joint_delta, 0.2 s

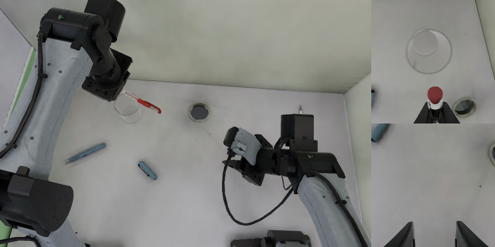R joints -6 65 36 -41 -42 -61, 227 -141 106, 31 63 -71, 89 -45 -1, 33. L joints -17 113 116 -84 -3 -78, 388 120 202, 17 0 -99, 86 -49 15, 8. Camera 63 -19 765, 37 -2 -93, -7 -100 0

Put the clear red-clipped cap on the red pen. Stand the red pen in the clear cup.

R500500500500500500501 L512503523475428534492
